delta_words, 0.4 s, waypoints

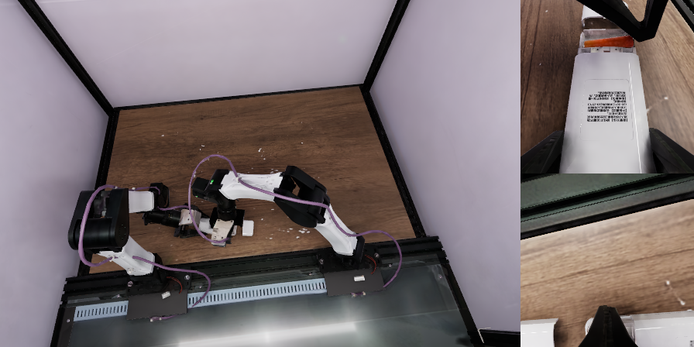R -126 890 253, -3 92 -40, -99 1 11, 0. L -216 906 288, 83 56 -5, -6 1 -100, 53. Camera 921, -2 88 48, 100 2 0

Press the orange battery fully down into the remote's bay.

R left 1 down 4 away 22 tipaway 2 cw 2 L left 2 down 4 near 2 tipnear 1 tipleft 1 close 41
